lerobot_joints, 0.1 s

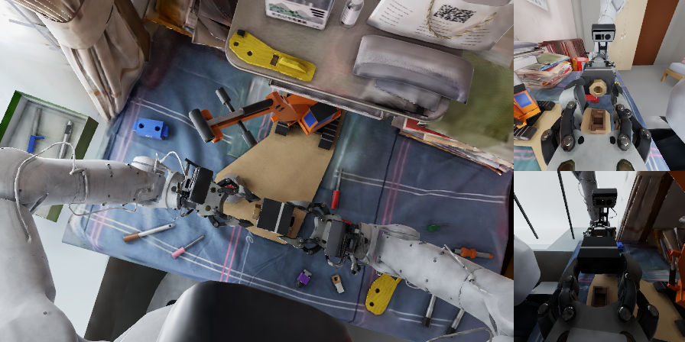R joints -3 -48 -52 -91 -42 -12 -63, 291 -32 206, -1 100 9, 100 0 2, 68. L joints 17 -50 38 -83 47 -14 68, 289 39 211, 0 -99 17, -100 0 0, 43. Camera 218 8 1192, 16 4 -99, 27 -96 0
{"right_j1.pos": -3.5, "right_j2.pos": -48.4, "right_j3.pos": -52.3, "right_j4.pos": -91.5, "right_j5.pos": -41.7, "right_j6.pos": -12.1, "right_j7.pos": -62.9, "right_grip.pos": 56, "left_j1.pos": 17.3, "left_j2.pos": -49.9, "left_j3.pos": 38.4, "left_j4.pos": -83.5, "left_j5.pos": 47.4, "left_j6.pos": -13.8, "left_j7.pos": 68.5, "left_grip.pos": 36}

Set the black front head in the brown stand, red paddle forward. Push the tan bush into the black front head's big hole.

{"right_j1.pos": -3.5, "right_j2.pos": -48.4, "right_j3.pos": -52.3, "right_j4.pos": -91.5, "right_j5.pos": -41.7, "right_j6.pos": -12.1, "right_j7.pos": -62.9, "right_grip.pos": 22, "left_j1.pos": 12.6, "left_j2.pos": -53.2, "left_j3.pos": 46.5, "left_j4.pos": -83.6, "left_j5.pos": 42.5, "left_j6.pos": -10.6, "left_j7.pos": 71.7, "left_grip.pos": 36}
